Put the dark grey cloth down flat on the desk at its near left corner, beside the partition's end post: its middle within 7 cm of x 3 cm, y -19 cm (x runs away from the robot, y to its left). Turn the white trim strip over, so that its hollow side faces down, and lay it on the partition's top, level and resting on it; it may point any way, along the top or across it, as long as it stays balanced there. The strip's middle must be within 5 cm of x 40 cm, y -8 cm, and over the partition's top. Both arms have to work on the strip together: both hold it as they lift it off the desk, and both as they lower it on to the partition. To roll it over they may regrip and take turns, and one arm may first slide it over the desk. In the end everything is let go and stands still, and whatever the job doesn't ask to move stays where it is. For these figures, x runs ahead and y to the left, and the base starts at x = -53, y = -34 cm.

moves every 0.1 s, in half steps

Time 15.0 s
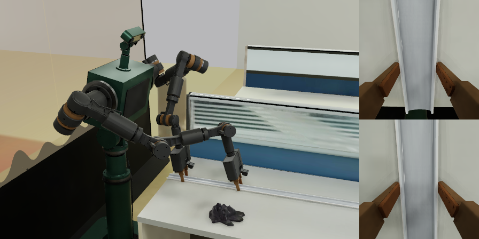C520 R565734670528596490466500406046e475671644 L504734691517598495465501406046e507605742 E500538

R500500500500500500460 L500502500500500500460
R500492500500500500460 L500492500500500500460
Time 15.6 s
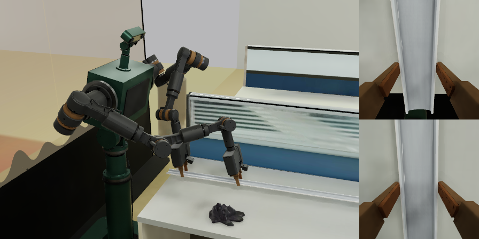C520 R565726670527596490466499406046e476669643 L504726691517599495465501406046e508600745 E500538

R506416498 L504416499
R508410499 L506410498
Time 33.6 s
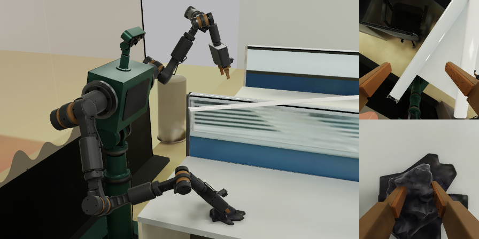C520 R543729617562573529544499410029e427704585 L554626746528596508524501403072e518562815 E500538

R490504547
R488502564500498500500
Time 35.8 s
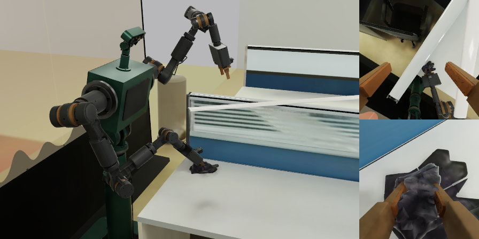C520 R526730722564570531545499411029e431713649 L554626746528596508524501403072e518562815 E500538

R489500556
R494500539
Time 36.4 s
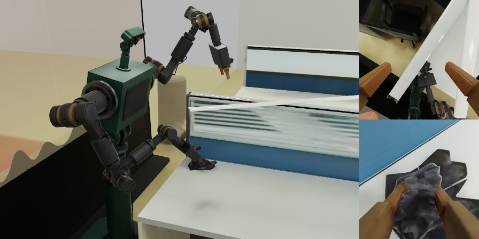C520 R525730729564570532545500411029e431712654 L554626746528596508524501403072e518562815 E500538

hold
R500486500500500500540
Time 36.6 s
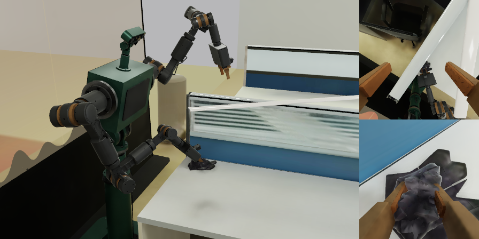C520 R525730729564570532545500411029e431712654 L554626746528596508524501403072e518562815 E500538

R500472500500500500540
R497446499499500498534
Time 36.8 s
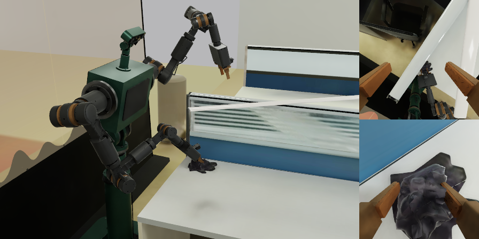C520 R524729728563572531545499411049e431711655 L554626746528596508524501403072e518562815 E500538

R495420498499500498522
R479424491502500499511
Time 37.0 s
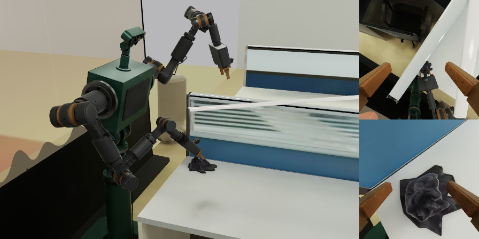C520 R523721728563572531544499410071e434710656 L554626746528596508524501403072e518562815 E500538

R464436484
R458456480
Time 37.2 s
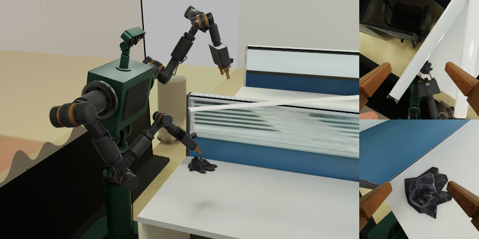C520 R519712726563571531544500410071e434709657 L554626746528596508524501403072e518562815 E500538

R460472481
R471486486
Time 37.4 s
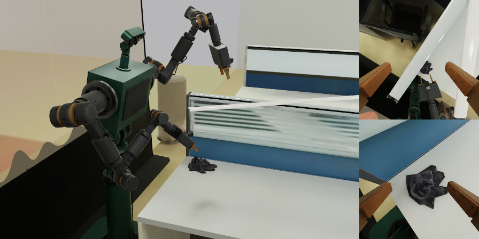C520 R515710724563571531545500411071e433710656 L554626746528596508524501403072e518562815 E500538

R479492491
R490496495
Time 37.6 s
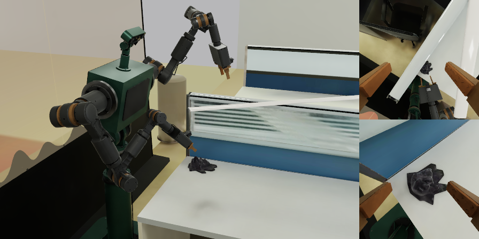C520 R513709723563571532545500411071e432711655 L554626746528596508524501403072e518562815 E500538

hold
hold
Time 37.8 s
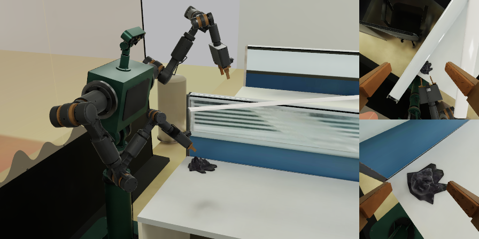C520 R513709723563571532545500411071e432711655 L554626746528596508524501403072e518562815 E500538

hold
hold
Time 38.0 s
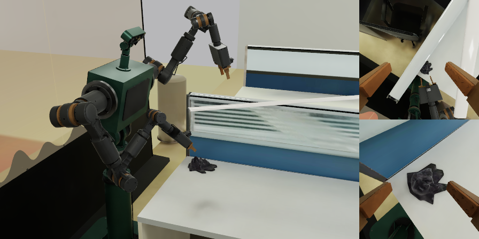C520 R513709723563571532545500411071e432711655 L554626746528596508524501403072e518562815 E500538

hold
hold
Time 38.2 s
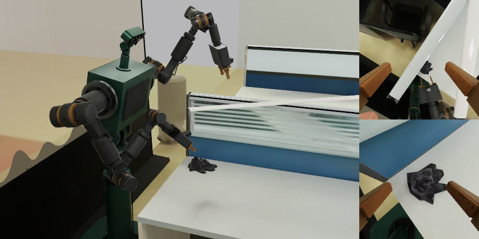C520 R513709723563571532545500411071e432711655 L554626746528596508524501403072e518562815 E500538

hold
hold
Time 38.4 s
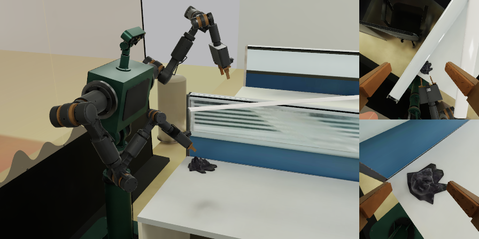C520 R513709723563571532545500411071e432711655 L554626746528596508524501403072e518562815 E500538

hold
hold
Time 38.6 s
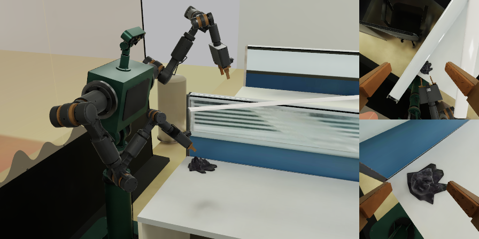C520 R513709723563571532545500411071e432711655 L554626746528596508524501403072e518562815 E500538

hold
hold
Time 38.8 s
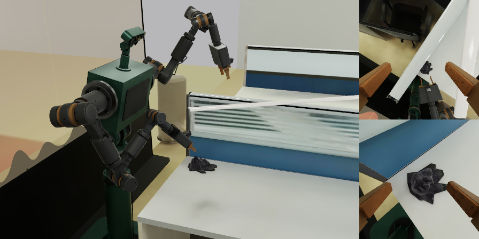C520 R513709723563571532545500411071e432711655 L554626746528596508524501403072e518562815 E500538

done
